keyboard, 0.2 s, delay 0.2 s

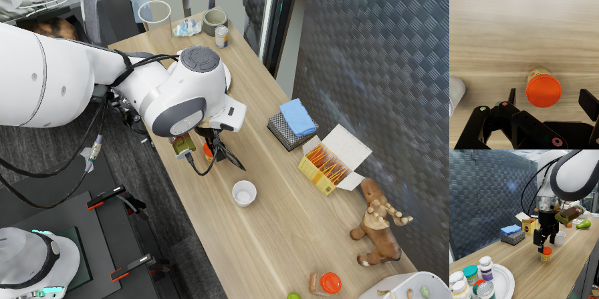R -40 745 380, 0 100 1, -44 -1 90, 85. Camera 813, 0 90 44, 100 0 0

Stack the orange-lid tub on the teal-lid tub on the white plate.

> f1 x1
